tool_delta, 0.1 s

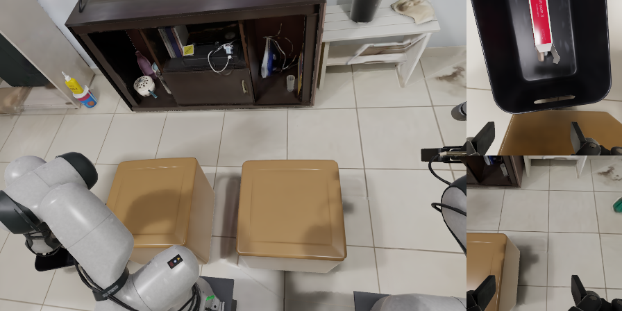R 384 635 315, 4 88 47, 100 0 -8, 89. L -856 1095 310, 2 100 6, 1 -6 100, 89. Camera 1030, -15 86 49, 99 17 0

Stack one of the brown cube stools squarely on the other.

L451521466506502504499
